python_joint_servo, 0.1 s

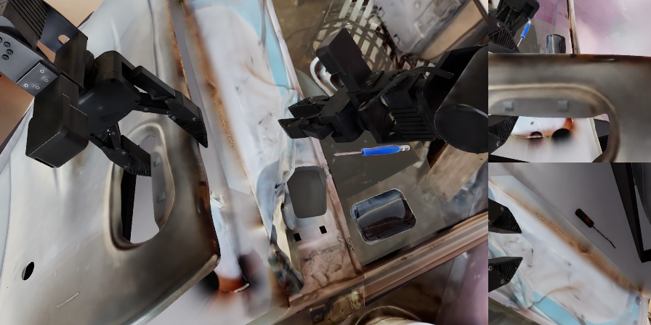R joints -36 -55 37 -113 -68 60 2, 482 -153 192, 40 49 -77, 67 -73 -12, 29. L joints -93 43 -92 -89 26 -40 -76, 379 37 361, -31 -50 -81, -21 86 -46, 71. Camera 156 -4 889, 35 -7 -94, -19 -98 0
right.servo_j([-0.635, -0.964, 0.647, -1.980, -1.184, 1.055, 0.043])
right.gripper.move(0.029)
left.servo_j([-1.623, 0.750, -1.600, -1.557, 0.447, -0.691, -1.334])
left.gripper.move(0.071)

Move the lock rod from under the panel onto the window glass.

right.servo_j([-0.620, -0.840, 0.618, -1.952, -1.277, 1.095, -0.156])
left.gripper.move(0.029)
